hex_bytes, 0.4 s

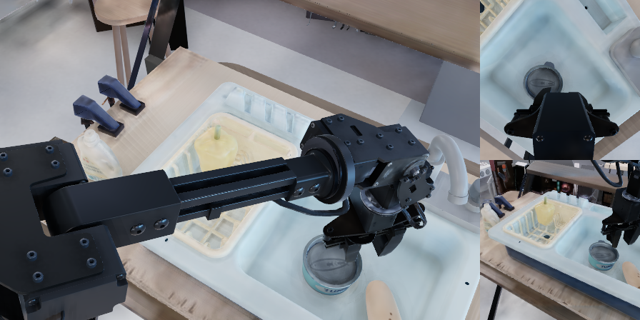R 130 471 263, 5 100 5, 97 -6 24, 25. Camera 575, 0 78 62, 100 0 0

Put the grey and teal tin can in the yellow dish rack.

83E80A8978747E07AB855
